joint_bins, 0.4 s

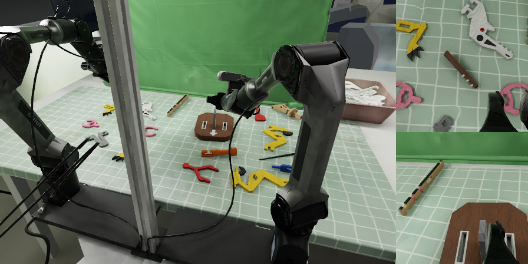R joints 36 95 -46 31 -25 -13, 394 -63 154, 84 36 -40, 32 -93 -15, 33. L joints 8 71 -60 -7 47 3, 331 324 216, 60 0 -80, 8 -100 6, 22. Camera -390 -207 531, 81 25 -54, 29 -96 0

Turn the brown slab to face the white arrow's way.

149 162 115 165 95 106 82 159 101 151 99 120 174 57
